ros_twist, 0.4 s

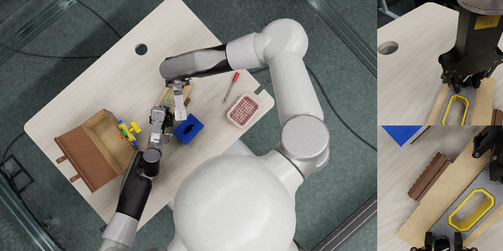R 386 -153 35, 0 0 -100, 59 80 0, 27. L 351 -48 35, 48 -60 -64, -77 -63 1, 21. Camera 182 -22 1421, 5 -4 -100, -67 -74 0

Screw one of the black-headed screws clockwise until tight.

right_twist: {linear: {x: 0.002, y: 0.000, z: 0.002}, angular: {x: 0.00, y: 0.01, z: 1.95}}
right_gripper: {position: 0.027}
left_twist: {linear: {x: 0.000, y: 0.000, z: 0.000}, angular: {x: 0.00, y: 0.00, z: 0.00}}
left_gripper: {position: 0.021}
